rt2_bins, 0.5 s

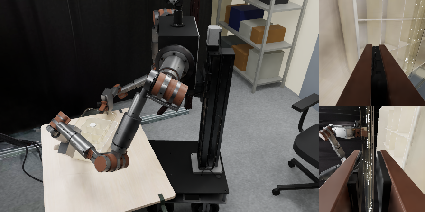R 519 -82 117, 20 98 -3, 3 -3 -100, 10. L 578 243 122, -14 -56 -82, -21 -79 58, 0. Base. Camera 134 1371 1153, 2 -83 -56, -100 -2 0

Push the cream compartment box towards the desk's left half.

0 129 117 145 138 158 130 255 128 128 128 128 128 128 255 128 128 128
